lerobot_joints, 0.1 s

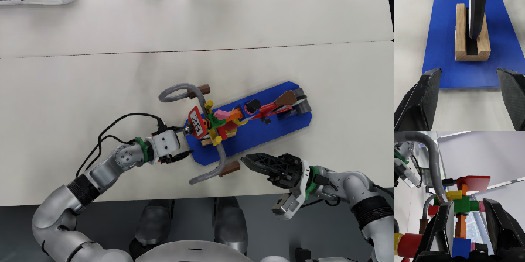R joints -76 -97 97 -9 -27 -52 -59, 218 -98 235, 27 95 18, 8 -20 98, 26. L joints -38 57 -54 -9 -44 11 -24, 273 31 41, 31 -81 -50, -94 -34 -2, 50. Camera 176 -7 862, 15 2 -99, 3 -100 -1
{"right_j1.pos": -75.7, "right_j2.pos": -97.3, "right_j3.pos": 97.1, "right_j4.pos": -8.9, "right_j5.pos": -27.4, "right_j6.pos": -52.2, "right_j7.pos": -59.1, "right_grip.pos": 32, "left_j1.pos": -38.0, "left_j2.pos": 57.1, "left_j3.pos": -53.7, "left_j4.pos": -8.9, "left_j5.pos": -44.2, "left_j6.pos": 11.2, "left_j7.pos": -23.5, "left_grip.pos": 62}

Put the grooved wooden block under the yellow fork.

{"right_j1.pos": -75.8, "right_j2.pos": -97.9, "right_j3.pos": 97.0, "right_j4.pos": -8.8, "right_j5.pos": -27.3, "right_j6.pos": -53.3, "right_j7.pos": -59.2, "right_grip.pos": 33, "left_j1.pos": -36.2, "left_j2.pos": 60.9, "left_j3.pos": -52.1, "left_j4.pos": -8.8, "left_j5.pos": -45.4, "left_j6.pos": 8.3, "left_j7.pos": -26.6, "left_grip.pos": 62}
